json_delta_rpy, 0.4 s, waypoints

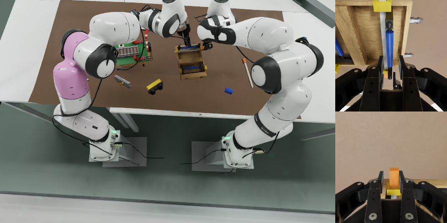R 549 -187 62, 2 -1 -100, -98 -19 -2, 29. L 537 -80 104, 6 -34 -94, 98 19 -1, 28. Camera -195 18 1042, 30 1 -95, 5 -100 1

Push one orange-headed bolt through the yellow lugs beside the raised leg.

{"right": {"position": {"x": -4.7, "y": -5.3, "z": 45.0}, "rotation": {"roll": 0.4, "pitch": 0.6, "yaw": -0.1}, "grip": 0.34}, "left": {"position": {"x": -60.4, "y": 6.8, "z": 0.0}, "rotation": {"roll": 0.6, "pitch": -0.5, "yaw": -0.2}}}
